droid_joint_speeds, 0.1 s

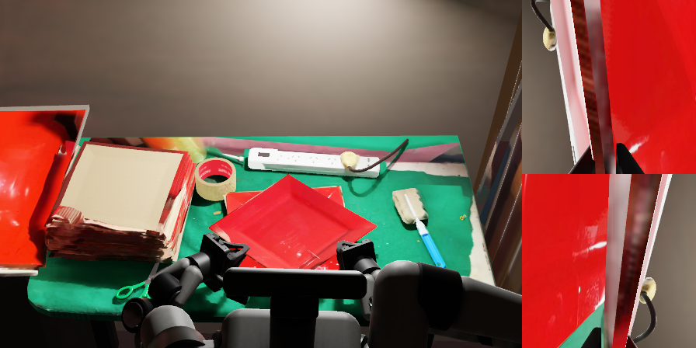R joints -29 76 -73 -144 -48 42 2, 407 -110 56, 88 32 -34, 28 22 94, 7. L joints 34 4 20 -146 -44 -55 -63, 392 90 55, 66 -68 -31, -23 21 -95, 8. Camera -596 20 1227, 72 3 -70, 3 -100 0

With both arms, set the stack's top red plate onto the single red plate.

[0.05, 0.00, 0.01, 0.07, 0.01, -0.03, 0.06, 1.00, 0.03, -0.29, -0.01, 0.11, -0.06, -0.26, -0.12, 1.00]
